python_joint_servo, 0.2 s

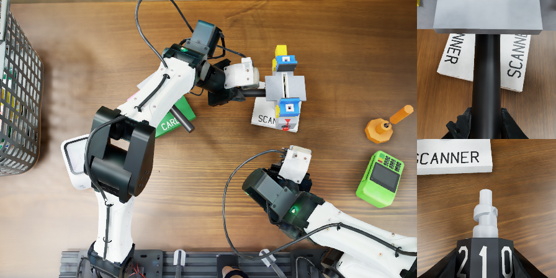R joints 50 73 24 -20 41 58, 224 -154 50, 68 -21 -70, -27 -96 3, 40. L joints -24 125 98 -43 36 58, 410 -41 93, 2 -66 -75, -100 -1 -2, 20. Camera 30 32 906, 30 1 -95, 0 -100 -1
right.servo_j([0.881, 1.275, 0.413, -0.352, 0.718, 1.009])
right.gripper.move(0.040)
left.servo_j([-0.418, 2.185, 1.713, -0.751, 0.630, 1.020])
left.gripper.move(0.020)

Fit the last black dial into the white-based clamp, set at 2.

right.servo_j([0.883, 1.255, 0.434, -0.356, 0.722, 1.009])
right.gripper.move(0.025)
left.servo_j([-0.444, 2.100, 1.588, -0.651, 0.570, 0.873])
left.gripper.move(0.014)
